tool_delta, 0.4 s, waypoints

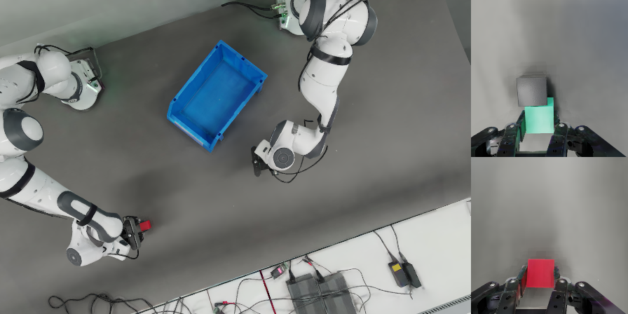R -402 1373 -233, 39 91 14, 31 2 -95, 35. L 157 1377 61, -1 100 3, -17 -3 99, 35. Camera 1403, 0 100 5, 100 0 0

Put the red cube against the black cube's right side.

R502512510499501499465 L499496501501498499465
